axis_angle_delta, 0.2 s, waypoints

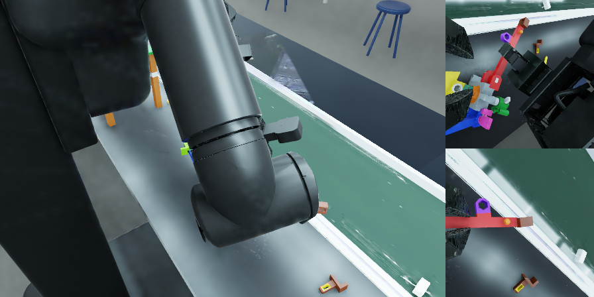R 238 -249 96, 34 -37 -86, -74 -67 -1, 16. L 231 -99 183, -24 -67 -70, -94 33 0, 44. Camera -169 -601 717, 42 62 -66, 83 -56 0

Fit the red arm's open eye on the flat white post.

right position: -0.2 0.2 0.0; rotation: 0.99 0.16 -0.06 0.2; gripper: 0.0
left position: 0.0 0.0 0.0; gripper: 4.5
